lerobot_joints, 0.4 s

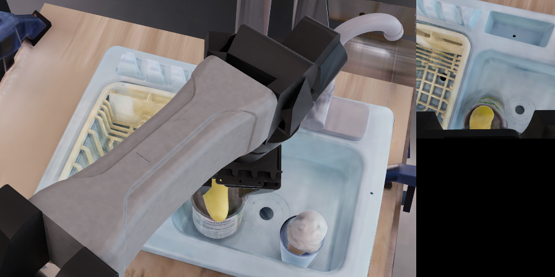R joints -22 110 100 -70 -20 -36, 353 -102 106, 26 27 -93, 31 -93 -19, 42. Camera 35 -179 748, 50 15 -85, 29 -96 0
{"j1.pos": -21.5, "j2.pos": 110.2, "j3.pos": 99.5, "j4.pos": -70.4, "j5.pos": -20.4, "j6.pos": -36.3, "grip.pos": 57}

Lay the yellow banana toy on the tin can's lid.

{"j1.pos": -21.5, "j2.pos": 104.7, "j3.pos": 100.9, "j4.pos": -71.1, "j5.pos": -16.3, "j6.pos": -28.5, "grip.pos": 100}
